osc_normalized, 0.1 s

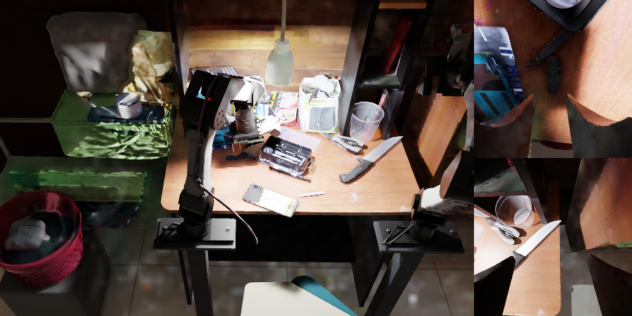R 274 -348 314, 84 3 -55, 1 -100 -3, 87. L 306 203 46, 8 -8 -99, -99 -15 -7, 37. Camera -697 184 1033, 70 1 -72, 2 -100 0

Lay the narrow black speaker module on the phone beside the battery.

[0.000, 0.000, 0.000, 0.000, 0.000, 0.000, -1.00, 0.003, -0.003, 0.003, 0.000, 0.000, 0.000, 0.14]
